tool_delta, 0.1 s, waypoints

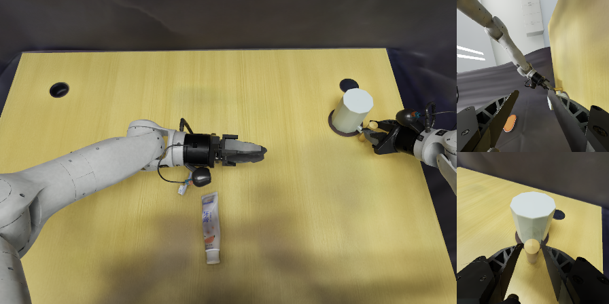R 376 754 445, -41 64 65, 85 0 53, 39. L 69 635 307, 100 1 -6, 0 99 17, 59. Camera 818, 0 90 44, 100 0 0

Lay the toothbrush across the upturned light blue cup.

R499500482500501501522 L500500500501500500501
